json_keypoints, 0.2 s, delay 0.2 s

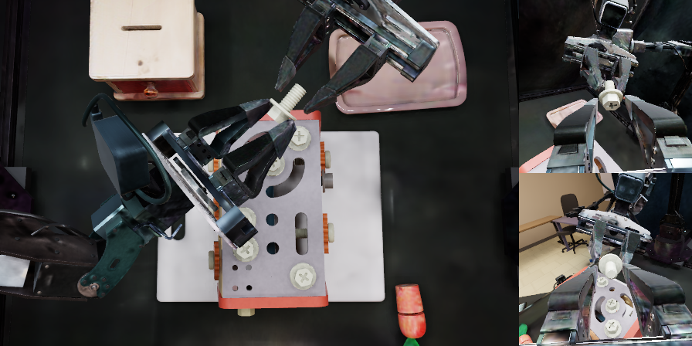R 126 -29 300, -75 66 -3, 66 74 -15, 29. L 102 -4 294, 67 -74 3, -66 -57 48, 30. Camera 1 4 698, 12 1 -99, 0 -100 -1
{"right": {"points": [215.7, -108.5, 303.9, 109.5, -47.4, 304.2, 142.0, -10.9, 296.7]}, "left": {"points": [22.0, 85.7, 291.4, 85.7, -17.9, 306.4, 118.4, 10.6, 282.4]}}

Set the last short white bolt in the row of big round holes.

{"right": {"points": [222.6, -128.0, 310.6, 120.8, -61.2, 296.5, 156.8, -27.9, 284.5]}, "left": {"points": [10.9, 80.1, 291.5, 77.3, -20.3, 296.5, 90.7, -10.0, 285.8]}}
